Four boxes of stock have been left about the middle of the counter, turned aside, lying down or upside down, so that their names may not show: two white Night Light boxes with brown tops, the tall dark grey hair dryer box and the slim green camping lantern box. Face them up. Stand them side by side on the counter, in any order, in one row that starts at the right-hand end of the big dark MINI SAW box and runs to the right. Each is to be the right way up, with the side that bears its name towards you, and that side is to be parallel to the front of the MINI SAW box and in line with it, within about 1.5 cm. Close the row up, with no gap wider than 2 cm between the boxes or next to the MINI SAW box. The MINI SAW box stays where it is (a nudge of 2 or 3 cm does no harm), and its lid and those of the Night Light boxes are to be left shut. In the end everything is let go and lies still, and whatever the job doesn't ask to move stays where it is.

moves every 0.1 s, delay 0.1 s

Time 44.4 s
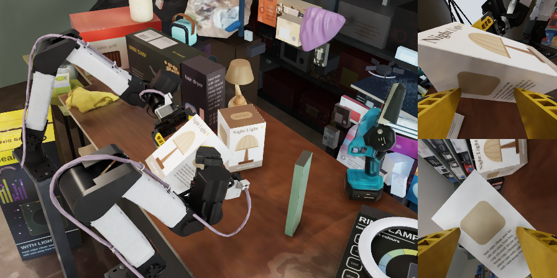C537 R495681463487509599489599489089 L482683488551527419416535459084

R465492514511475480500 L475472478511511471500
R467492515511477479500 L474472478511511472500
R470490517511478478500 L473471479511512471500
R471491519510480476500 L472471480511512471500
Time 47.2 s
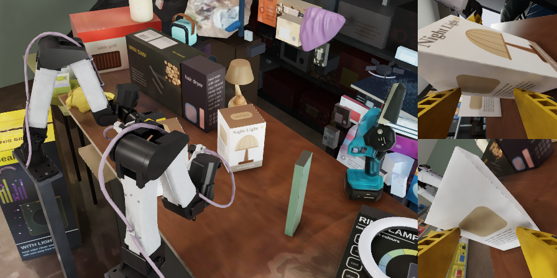C537 R474696480453517587568570523089 L464696506569511428476597492084

R501504511 L482504464498518500500
R501504510 L482504464498518500500
R501504510 L482504464498518501500
R502504510 L482504464498518501500
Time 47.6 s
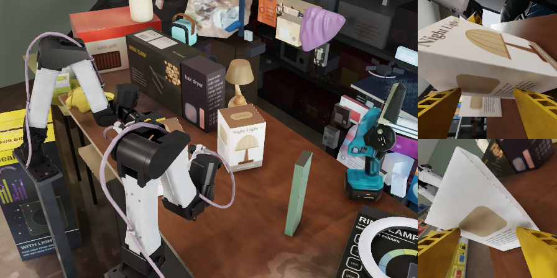C537 R474696480453516587568570524089 L464696507569511428476597492085

R501504510 L483504464498518501500
R501504510 L482504464498518501500
R501504510 L482504464498518501500
R502503507499502499500 L488502474499512501500
R502502503498502500500 L494500485500506501500
R501502501497502501500 L496499490500503501500
R500502499497501501500 L498497495501500500500
R500500498 L499495498501500500500
R501498497 L500491500502499499500
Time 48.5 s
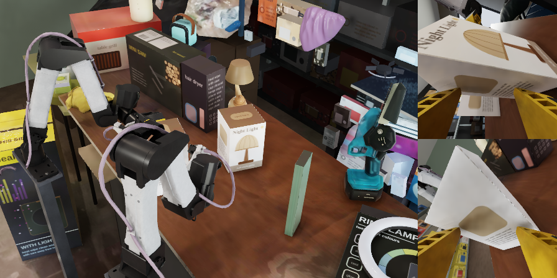C537 R474696480453518587567571521089 L464698506569513429474596491085

R504498489 L498489509502499498500
R508498480 L496487518503499496500
R513502479500503495500 L503483525501497498500
R516503482501506489500 L511478532500493500500
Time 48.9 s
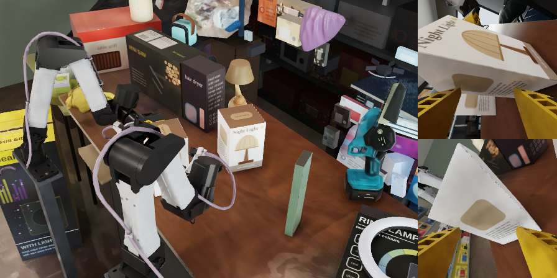C537 R475697476456521587567572517089 L462699509569515429468594489085

R520506486501507483486 L522469535499490501500
R526509488500510479486 L529460539498487502500
R523507493501508482493 L525464533499488500500
R529503503502507482471 L522466533498487501500
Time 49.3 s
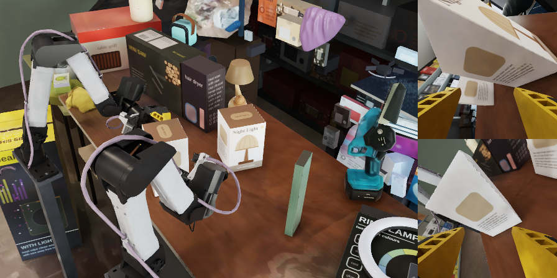C537 R481698472466527590578561511075 L467695517573517434462591483085

R536500512503507483472 L521467534497486503500
R541498517503507483487 L522466535497485503500
R544494524505506484472 L521462535498485501500
R545492528506505485472 L518463534498486502500
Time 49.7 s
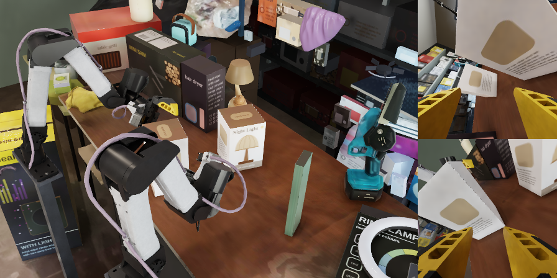C537 R489699475476529593587549508033 L471691523578520440457586473085

R545493531507505486486 L517463534498486502500
R535495523505504490500 L514465529500488499500
R534501521503504490480 L513464528500489498500
R537505523503503488481 L512465528499488500500
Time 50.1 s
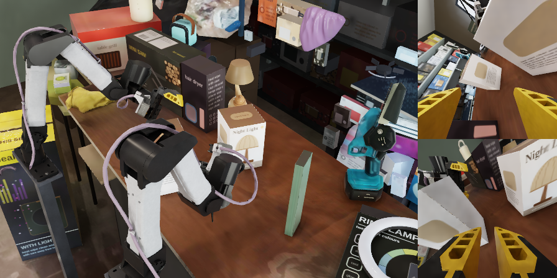C537 R499698483481526595592538508004 L474688528581523446454582465085

R542507527504503486500 L512463530498488500500
R543513526503503485500 L512459531499487500500
R541516524502503485500 L511458531499487499500
R535515519502503487500 L509460528500488498500
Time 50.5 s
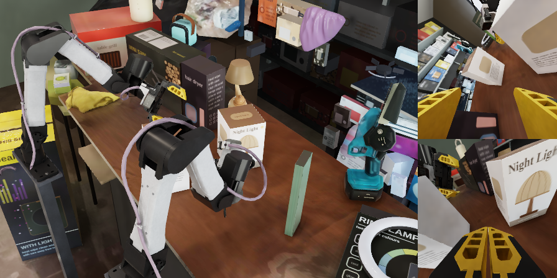C537 R509702492486525596596526508000 L476684534584526452452576457085

R531514515502503487500 L507462526500489498500
R527513512501503489500 L506465524500490498500
R526514511500503490500 L506465523501491497500
R524512509500502491500 L505465521502492497500
